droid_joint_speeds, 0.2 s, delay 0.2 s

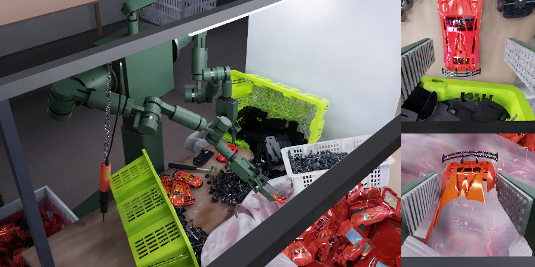R joints -26 123 102 11 -115 38 83, 717 -41 83, 89 -2 -46, 17 -92 36, 57. L joints -107 -115 136 -108 7 138 44, 352 191 89, 1 2 -100, -100 0 -1, 70. Camera 1213 -1298 1292, -46 68 -56, 83 56 0

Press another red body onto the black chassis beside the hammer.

[-0.08, 0.00, -0.11, -0.11, -0.10, -0.05, 0.07, 0.45, 0.00, 0.00, 0.00, 0.00, 0.00, 0.00, 0.00, 0.15]
